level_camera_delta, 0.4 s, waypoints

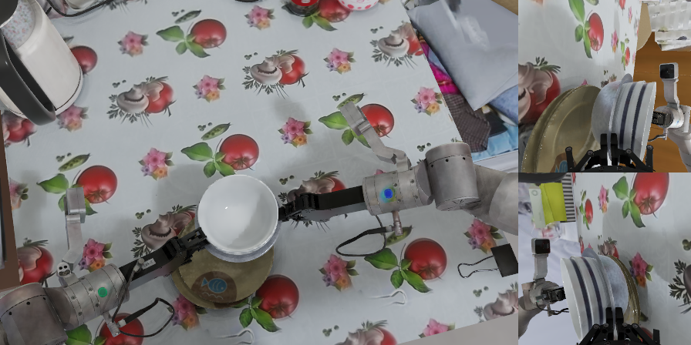R 35 797 228, -90 42 -8, 42 91 4, 4. L -87 796 185, 76 41 50, 35 -91 22, 4. Camera 878, 0 94 35, 100 0 0

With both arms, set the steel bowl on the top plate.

R486511478499497500496 L487512476499499500496
